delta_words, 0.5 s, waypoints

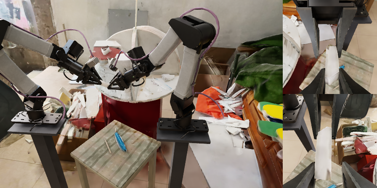R -143 452 822, -87 49 7, 9 1 100, 34. L -196 431 821, 85 52 -11, -11 -3 -99, 17. Camera 1158, 0 52 85, 100 0 0

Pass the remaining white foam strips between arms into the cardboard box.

R right 21 up 12 near 3 tipaway 0 open 1 L left 47 up 2 away 24 tipaway 1 ccw 5 tipleft 2 close 17
